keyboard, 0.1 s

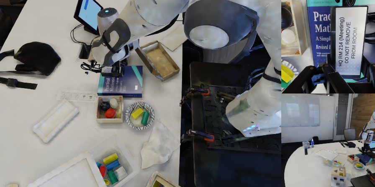R -117 779 524, 0 100 -8, 7 8 99, 48. Camera 914, 0 89 46, 100 0 0

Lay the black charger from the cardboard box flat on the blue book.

> d8 f10 s5 x40
